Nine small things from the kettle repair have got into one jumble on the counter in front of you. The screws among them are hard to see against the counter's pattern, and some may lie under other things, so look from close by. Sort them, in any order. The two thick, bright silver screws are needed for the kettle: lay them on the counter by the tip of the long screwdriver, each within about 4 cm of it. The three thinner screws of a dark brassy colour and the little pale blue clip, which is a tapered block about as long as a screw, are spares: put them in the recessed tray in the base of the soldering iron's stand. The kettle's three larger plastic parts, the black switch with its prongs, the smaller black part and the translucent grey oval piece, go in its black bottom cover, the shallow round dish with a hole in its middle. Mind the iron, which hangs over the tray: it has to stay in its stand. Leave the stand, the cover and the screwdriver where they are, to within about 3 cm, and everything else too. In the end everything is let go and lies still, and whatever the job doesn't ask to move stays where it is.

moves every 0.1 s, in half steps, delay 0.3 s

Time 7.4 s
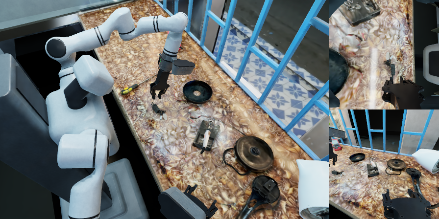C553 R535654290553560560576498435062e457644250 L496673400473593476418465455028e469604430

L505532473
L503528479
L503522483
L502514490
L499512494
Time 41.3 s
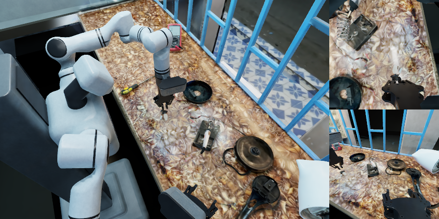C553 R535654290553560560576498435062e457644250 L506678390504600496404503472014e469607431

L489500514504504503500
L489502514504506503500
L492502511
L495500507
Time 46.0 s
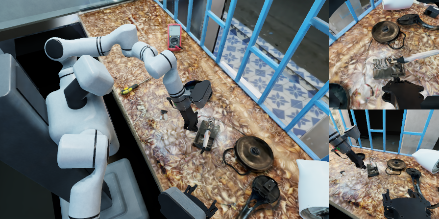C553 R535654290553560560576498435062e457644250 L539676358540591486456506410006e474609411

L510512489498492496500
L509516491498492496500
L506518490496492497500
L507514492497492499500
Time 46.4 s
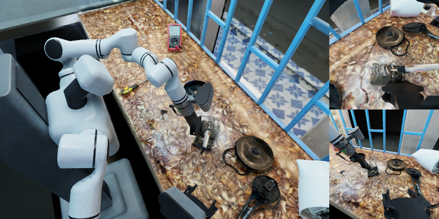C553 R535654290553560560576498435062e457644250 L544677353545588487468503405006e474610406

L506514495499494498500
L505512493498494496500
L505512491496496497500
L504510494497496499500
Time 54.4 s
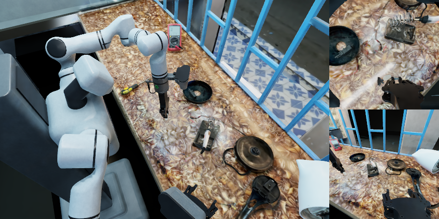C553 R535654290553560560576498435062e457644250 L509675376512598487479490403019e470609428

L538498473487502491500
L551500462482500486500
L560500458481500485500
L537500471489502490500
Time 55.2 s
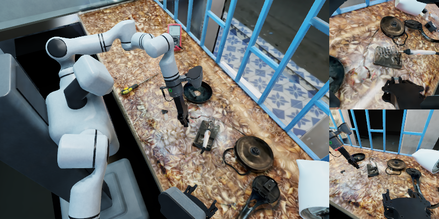C553 R535654290553560560576498435062e457644250 L530672362530589467473475407019e470614427

L529512477489500492500
L523514482490500494500
L518516487494500496500
L514512487496500495500
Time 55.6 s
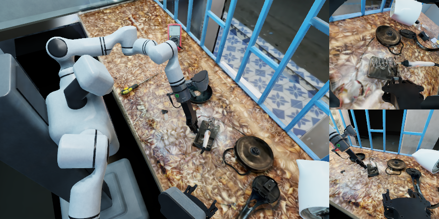C553 R535654290553560560576498435062e457644250 L539674355537583458470468410019e471619426

L513510489496500495500
L509508491
L510506493495500498500
L512506492
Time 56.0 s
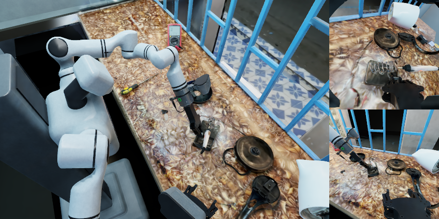C553 R535654290553560560576498435062e457644250 L543677353541579455469465412019e470623425

L510508493496500497500
L505502493
hold
hold
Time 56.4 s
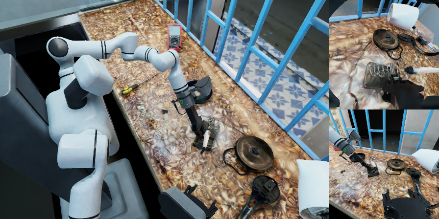C553 R535654290553560560576498435062e457644250 L545678351542577452468464413019e470625425

hold
hold
L500498500500500500514
L500498500500500500508
L489484510505506502500
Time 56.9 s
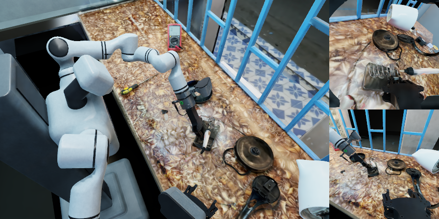C553 R535654290553560560576498435062e457644250 L546679351542577452467463413019e470626425

L477470522510514502500
L472474534514522502500
L466490539520526504500
L464498540521526506500
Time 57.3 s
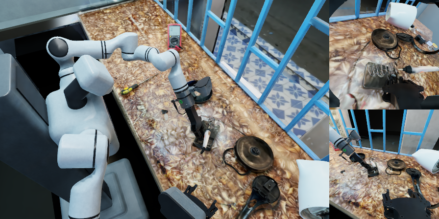C553 R535654290553560560576498435062e457644250 L544677352540578452464465413027e470624425

L463498538520528504500
L463498538520528504500
L461498539521528503500
L461500539522528505500
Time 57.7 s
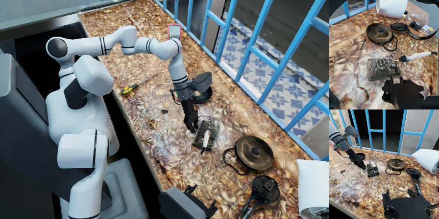C553 R535654290553560560576498435062e457644250 L536675359529585457447476418027e471618426

L460502537521530506500
L462502536520528504500
L461502539521528503500
L460502537522530505500
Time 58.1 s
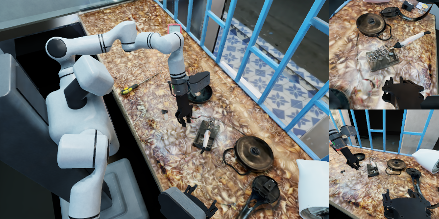C553 R535654290553560560576498435062e457644250 L528676367518592465430487430027e471613425

L461502534522530505500
L462502536521528503500
L462502536520528504500
L477500522512516503500
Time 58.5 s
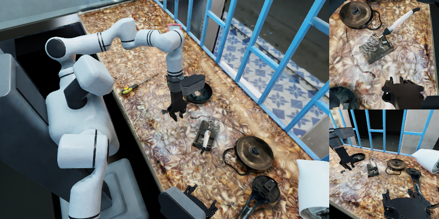C553 R535654290553560560576498435062e457644250 L520677374509597477416495446027e472609424

L480500519510512502500
L477502522512518501500
L477502522512518503500
L484502517510510502500
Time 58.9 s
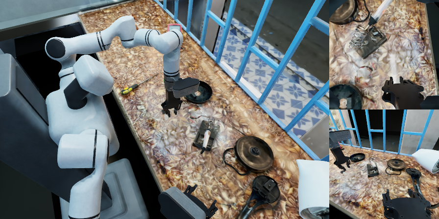C553 R535654290553560560576498435062e457644250 L514677380504599487409498459027e472607423

L486500513507508501500
L488500512507510501500
L489500514507508501500
L488500512507508501500
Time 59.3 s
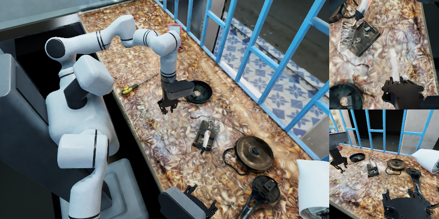C553 R535654290553560560576498435062e457644250 L510678383502600494405500469027e472607423

L488500512507508501500
L492500511504508500500
L496500506
L498500505
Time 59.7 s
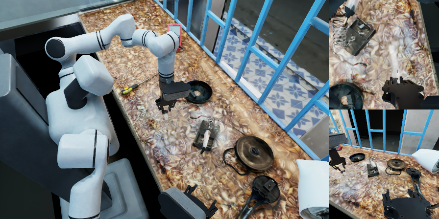C553 R535654290553560560576498435062e457644250 L507678386501600499403500475027e471606423

hold
hold
hold
L502512495
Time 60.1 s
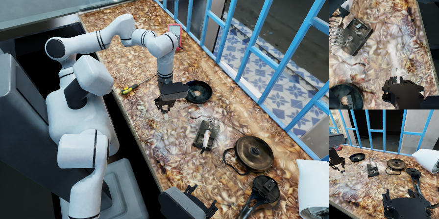C553 R535654290553560560576498435062e457644250 L507678386501600500402501478027e471606423

L506524488502502499500
L506526484
L502520486498504501500
L504516489
L502510495
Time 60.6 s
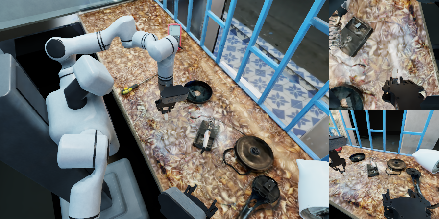C553 R535654290553560560576498435062e457644250 L507681385501600501402501479027e472607422

L501510497
L499512498
L499516498
L499516498
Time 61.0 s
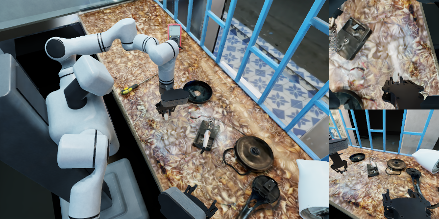C553 R535654290553560560576498435062e457644250 L508683384501600500402501480027e472609421

L499510498
L501504497
hold
hold
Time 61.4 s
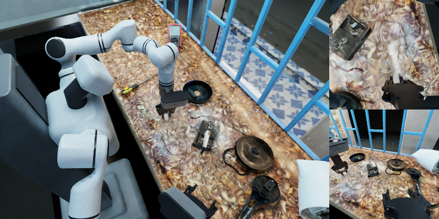C553 R535654290553560560576498435062e457644250 L508686384501600500402501480027e472611422

hold
L500502500500500500492
L500504500500500500492
L500504500500500500485
L500502500500500500487
L500500500500500500488
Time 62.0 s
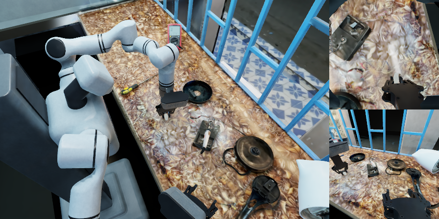C553 R535654290553560560576498435062e457644250 L508686384501600500402501480022e472611422

L500500500500500500492
L505482506501498497492
L511462513501496497492
L526458530499490494490
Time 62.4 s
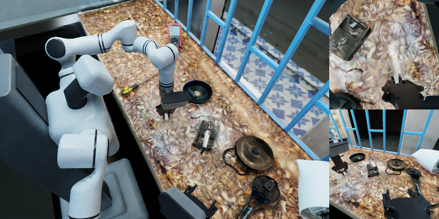C553 R535654290553560560576498435062e457644250 L508687384501600500402501480018e472611422

L539466548499484489490
L542472555498482487490
L544476554497482488490
L547478555498484487490
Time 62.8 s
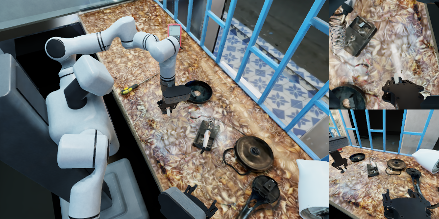C553 R535654290553560560576498435062e457644250 L511681388504600501403504476018e471608423

L547478555498484487490
L544482554497484488490
L545484556498482487490
L545486556499482489490
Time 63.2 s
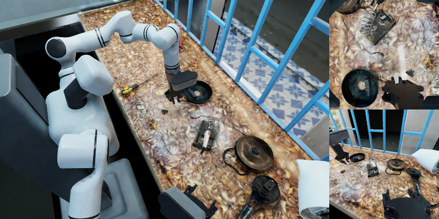C553 R535654290553560560576498435062e457644250 L520676399512599501407512465018e469606429

L546488553497484490490
L548492557497482488490
L545496556498482487490
L544504554499484489490
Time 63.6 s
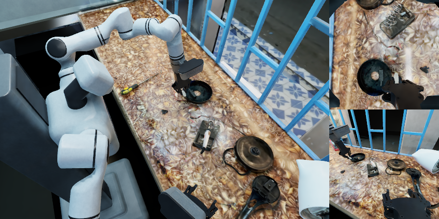C553 R535654290553560560576498435062e457644250 L529674410520598501413519455018e468605433

L545510552499484489490
L540514545497484490490
L525510528497490495490
L516518519500494496490
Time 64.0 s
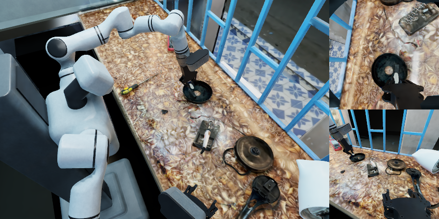C553 R535654290553560560576498435062e457644250 L539674421528596503421525445018e467605435

L514524511500494496490
L511526508498494496490
L509520505
L507516505499496498490
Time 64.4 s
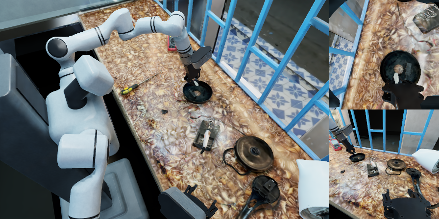C553 R535654290553560560576498435062e457644250 L545677427533594505426529439018e467607436

L507514505
L505514506501498497490
L504514505501496497490
L504514505
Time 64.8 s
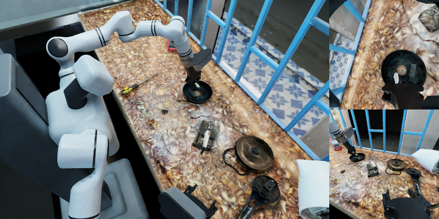C553 R535654290553560560576498435062e457644250 L546680428534594505429530436018e467610436

L504508503
hold
hold
hold
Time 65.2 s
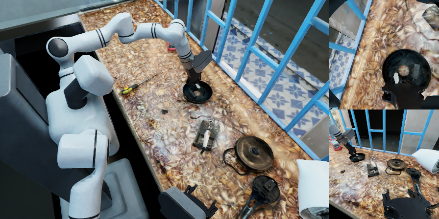C553 R535654290553560560576498435062e457644250 L547683429536593506430531435018e467611436

hold
L500500500499500498515
L500498500499500498515
L500476500498496501511
L499456498497494504500
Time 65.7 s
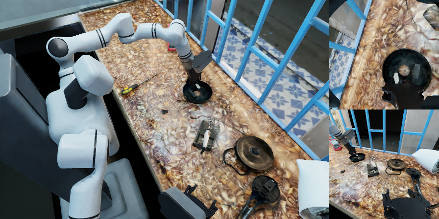C553 R535654290553560560576498435062e457644250 L548683429536593506430531435020e467611436

L476442474495486507500
L451438455494478512500
L445458447494482512500
L447480450495484509500
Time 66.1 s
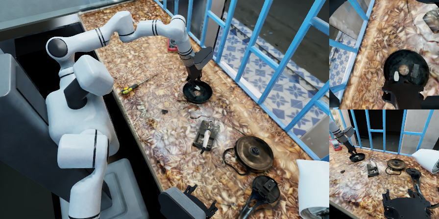C553 R535654290553560560576498435062e457644250 L546678429533594506433528431032e467608435

L450494456496488511500
L450498456496488511500
L448502452495486509500
L448506452495488509500
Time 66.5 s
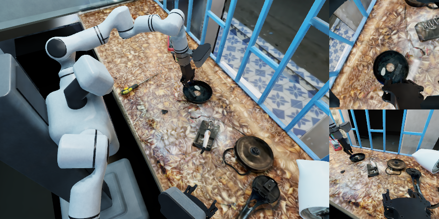C553 R535654290553560560576498435062e457644250 L535671419525597507442520421032e468603433

L447510455496488511500
L444512454494486512500
L449512454494488510500
L450514456495488509500
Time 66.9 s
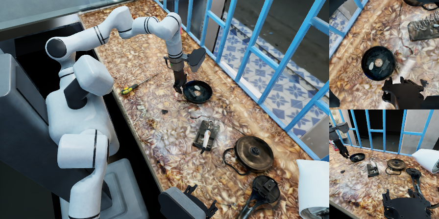C553 R535654290553560560576498435062e457644250 L525672410517598506451514414032e468604432

L448516456496486511500
L451514459495488509500
L469508473498494505500
L474508479498496505500
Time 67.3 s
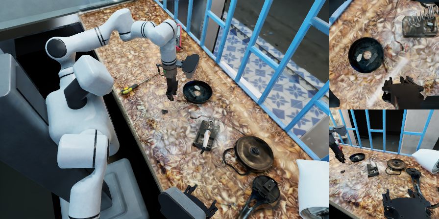C553 R535654290553560560576498435062e457644250 L515675401509599504461507408032e469605431

L474508479498492505500
L474508479497494504500
L481506483497496504500
L483506488
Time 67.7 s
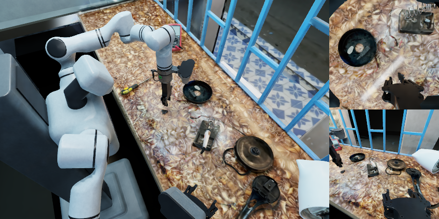C553 R535654290553560560576498435062e457644250 L508677396505600503467504406032e469607430

L486504489499498503500
L486504489499498503500
L486504489497496504500
L486504489
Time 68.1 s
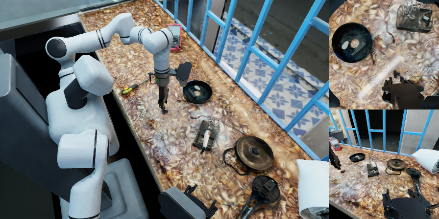C553 R535654290553560560576498435062e457644250 L505678393503600502470502405032e470608429

L489504492
L493502495
L495500498
hold
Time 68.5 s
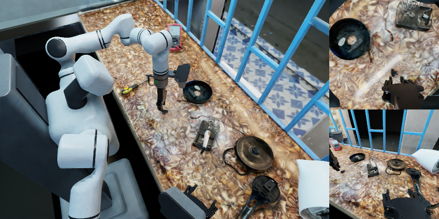C553 R535654290553560560576498435062e457644250 L503679391501600501472501404032e470609429

hold
hold
hold
hold
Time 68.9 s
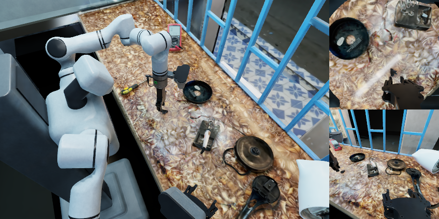C553 R535654290553560560576498435062e457644250 L502679390501600501472501404032e470609429

hold
hold
L508512498500494500500
L514522498500492500500
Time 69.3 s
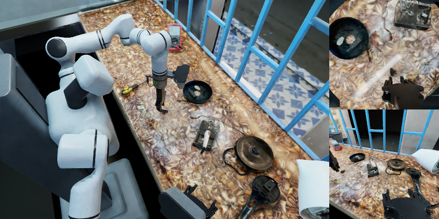C553 R535654290553560560576498435062e457644250 L502679390501600500472501404032e470609429

L514526498500492500500
L512522497500494500500
L510518497
L508514498500496500500
L504514500
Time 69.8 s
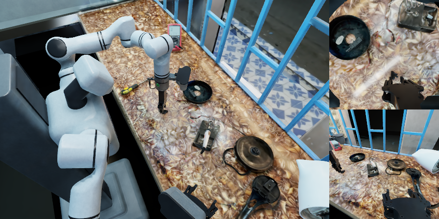C553 R535654290553560560576498435062e457644250 L504682390501600500477501403032e470611428

L502516499
L500516500
L500512500
L500508500
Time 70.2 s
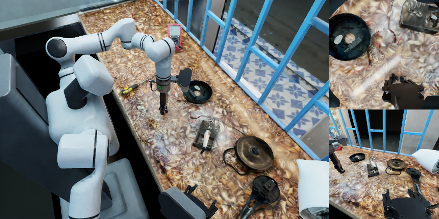C553 R535654290553560560576498435062e457644250 L505685390501600500479500402032e470612428

L502504499
hold
hold
hold
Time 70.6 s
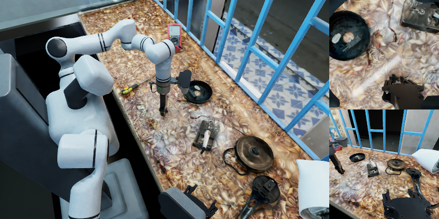C553 R535654290553560560576498435062e457644250 L505687390501600500479500402032e470613428

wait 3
L500500500500500500492
L500502500500500500492
L500502500500500500484
L500502500500500500484
L500502500500500500485
L500502500500500500492
